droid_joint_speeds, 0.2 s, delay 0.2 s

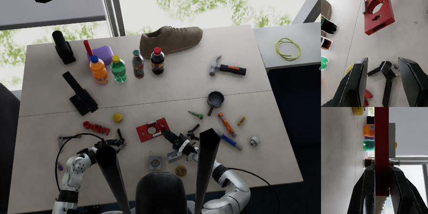R joints -30 -39 49 11 -47 -10 -21, 340 -25 68, 69 73 -2, 1 1 100, 14. L joints -7 65 0 -8 -14 -10 -52, 287 163 108, 50 -71 -50, -81 -18 -56, 35. Camera -27 12 1047, 44 -3 -90, -8 -100 -1

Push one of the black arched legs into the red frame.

[0.00, 0.00, 0.00, 0.00, 0.00, 0.00, 0.00, 1.00, -0.40, -0.07, -0.42, 0.08, 0.62, -0.14, -0.04, 0.59]
